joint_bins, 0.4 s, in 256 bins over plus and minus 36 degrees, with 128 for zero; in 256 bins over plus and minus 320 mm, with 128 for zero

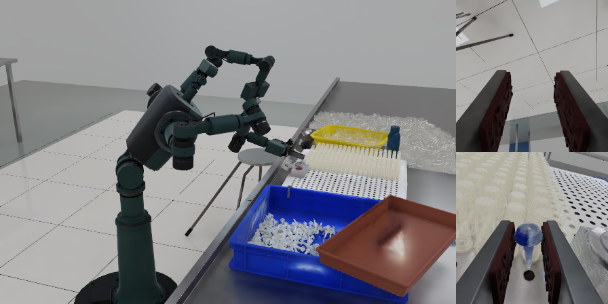R joints 37 112 132 72 50 -102 -50, 768 -154 85, 79 -56 -25, -52 -83 22, 14. L joints -84 81 47 -66 -138 109 23, 665 363 173, -30 34 -89, -82 -58 5, 23. Base. Camera 28 -2010 826, 21 92 -34, 98 -22 0

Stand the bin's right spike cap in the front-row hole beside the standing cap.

122 128 124 127 126 128 132 31 128 128 128 128 128 128 128 64 128 128 128
